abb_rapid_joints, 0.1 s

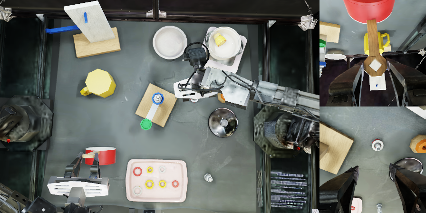R joints -20 3 19 0 67 62, 112 -140 121, 1 -1 -100, 16 -99 1, 49. L joints -40 7 12 30 99 46, -92 182 190, 65 1 -76, -1 100 1, 36. Camera 3 -17 860, 9 -1 -100, 3 -100 1
T_ROB_R: MoveAbsJ [-19.6,2.8,19.5,-0.4,67.3,62.2], vmax, fine, tool0;
T_ROB_R: g_MoveTo 48.6;
T_ROB_L: MoveAbsJ [-40.0,6.8,11.7,29.8,99.0,46.1], vmax, fine, tool0;
T_ROB_L: g_MoveTo 35.6;

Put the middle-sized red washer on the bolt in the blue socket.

T_ROB_R: MoveAbsJ [-20.3,3.5,26.5,-0.3,59.2,55.7], vmax, fine, tool0;
T_ROB_R: g_MoveTo 48.9;
T_ROB_L: g_MoveTo 0.0;
